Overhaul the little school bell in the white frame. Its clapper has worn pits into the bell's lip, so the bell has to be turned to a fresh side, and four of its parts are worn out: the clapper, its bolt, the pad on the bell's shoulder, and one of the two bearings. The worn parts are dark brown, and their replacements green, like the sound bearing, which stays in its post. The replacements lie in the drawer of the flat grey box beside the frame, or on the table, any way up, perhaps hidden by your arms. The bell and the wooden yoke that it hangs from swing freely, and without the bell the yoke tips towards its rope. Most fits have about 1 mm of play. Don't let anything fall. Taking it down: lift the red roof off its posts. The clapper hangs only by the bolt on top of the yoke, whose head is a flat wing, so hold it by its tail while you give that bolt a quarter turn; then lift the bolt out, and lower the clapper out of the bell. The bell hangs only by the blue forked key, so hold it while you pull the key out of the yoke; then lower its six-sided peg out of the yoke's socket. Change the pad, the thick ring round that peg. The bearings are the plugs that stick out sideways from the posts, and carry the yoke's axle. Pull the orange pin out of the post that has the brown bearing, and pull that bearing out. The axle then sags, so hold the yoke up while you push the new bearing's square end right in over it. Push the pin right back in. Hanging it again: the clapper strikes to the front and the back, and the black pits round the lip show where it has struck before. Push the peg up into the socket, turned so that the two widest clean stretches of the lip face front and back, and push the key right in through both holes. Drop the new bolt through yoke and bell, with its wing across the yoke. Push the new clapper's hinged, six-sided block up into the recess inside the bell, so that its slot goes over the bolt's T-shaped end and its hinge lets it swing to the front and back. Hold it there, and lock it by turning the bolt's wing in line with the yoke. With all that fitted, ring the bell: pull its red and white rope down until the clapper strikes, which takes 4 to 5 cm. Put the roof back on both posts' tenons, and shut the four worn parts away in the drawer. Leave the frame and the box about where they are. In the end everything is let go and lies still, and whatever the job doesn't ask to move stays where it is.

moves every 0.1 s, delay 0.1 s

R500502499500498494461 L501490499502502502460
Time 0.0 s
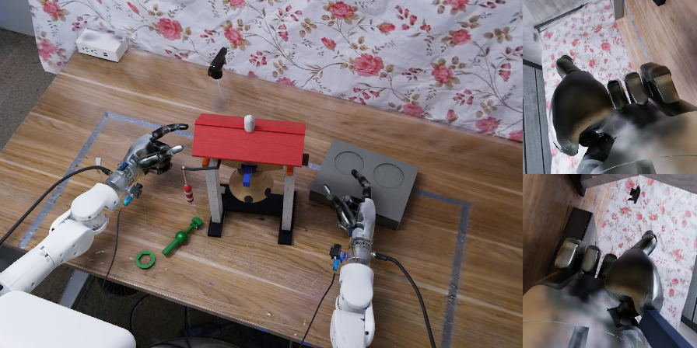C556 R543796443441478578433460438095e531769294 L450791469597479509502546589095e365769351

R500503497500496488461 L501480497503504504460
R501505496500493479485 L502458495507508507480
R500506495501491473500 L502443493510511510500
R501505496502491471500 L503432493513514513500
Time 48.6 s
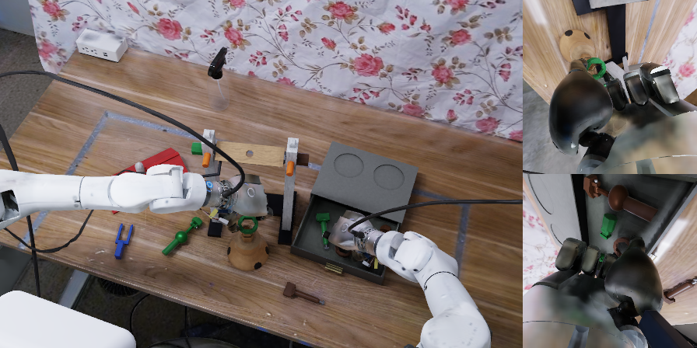C556 R551823413513598514562503422042e566712312 L490794416491598516585499552043e369732389

R501502500
hold
hold
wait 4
R500500501500500500517 L500501498501498502490
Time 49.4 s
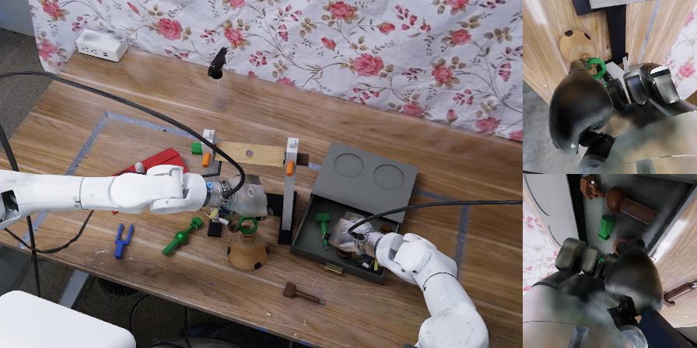C556 R551824413513598514562503421042e566713313 L489795416491598516585500552043e370733389

R500500501500500500517 L499502496503496505490
R499490500500500500510 L501505494502497503490
R499480500 L503507494
R498464502501499500500 L501509498
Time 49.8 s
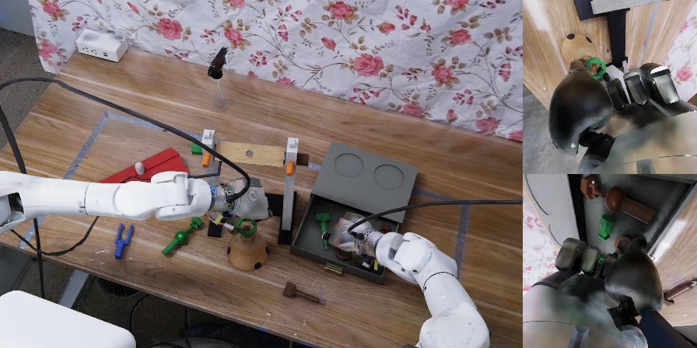C556 R551823412513598514562503421053e566712312 L489796415486597518583501556043e372734389

R496455504502497500500 L500510499
R487444505504489500500 L500511500
R480438505506483500500 L500512500
R474436503507481499500 L500515500
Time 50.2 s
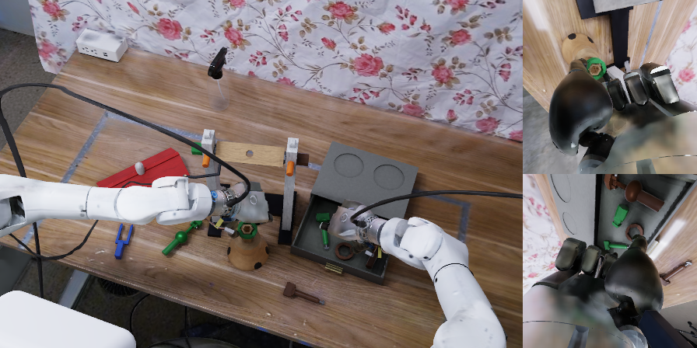C556 R547806412511598517570505428053e568705308 L489799415486597518583501556043e372735389

R472437501507482499500 L500516500
R467439498507482498500 L500515499
R465440497508482497500 L500513499
R461442497508482496500e501486493 L501508499
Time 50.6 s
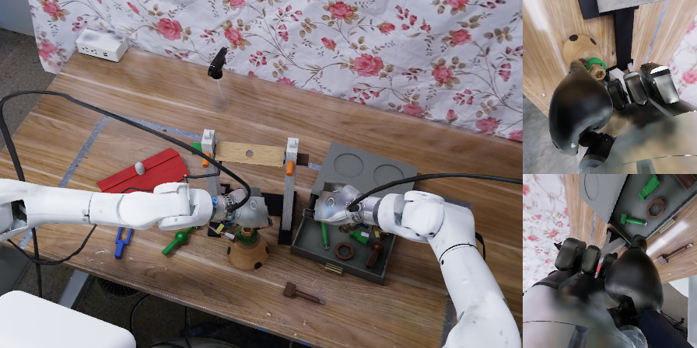C556 R535783411508596528586508449053e569696305 L489805415486597518583501556043e372737388

R460444499508483496500e500486499 L500504500
R461443506507483495500
R464444511506482493500
R472449518504484494500
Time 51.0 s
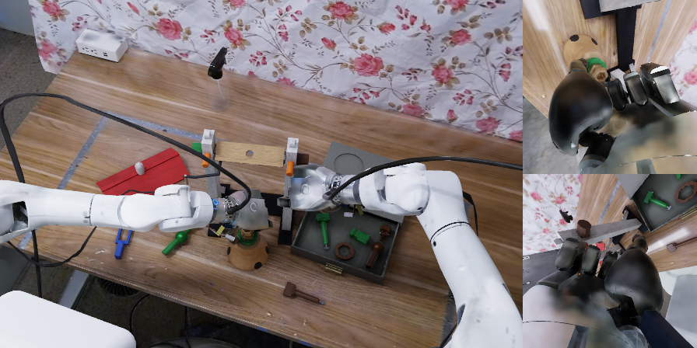C556 R520762411505592538596506472053e569690307 L489806415486597518583501556043e373738387

R481457521503487495500
R491472518502493496500
R494481513501496498500
R499491506
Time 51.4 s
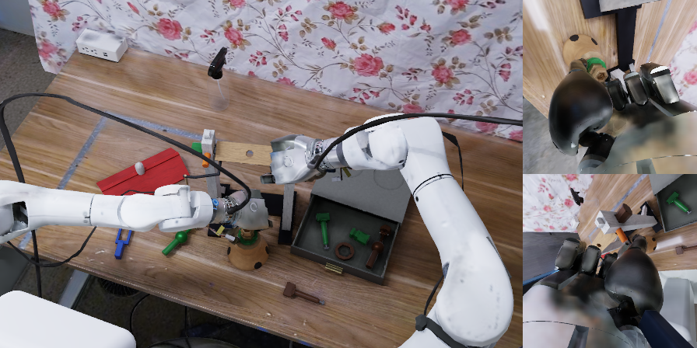C556 R513748418504591542599501488053e564682317 L489806415486597518583501556043e373738387

R500496503
hold
hold
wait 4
R501508504500500499472 L500500500500500500518
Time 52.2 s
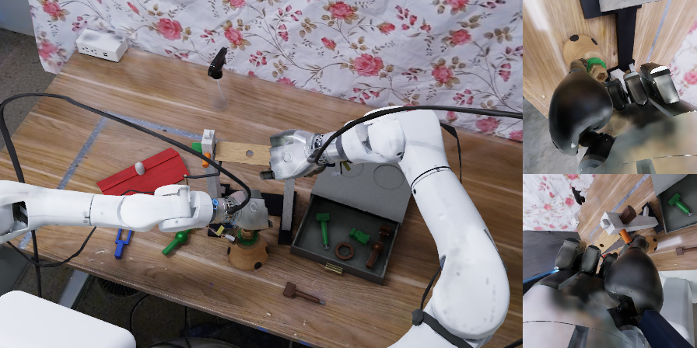C556 R513746419504591542599500489053e563681319 L489806415486597518583501556043e372738387

R502518508501500499472 L500500500500500500518
R501522508500500500489 L500492500500500500511
R501522506 L500484500
R500513504 L501472501
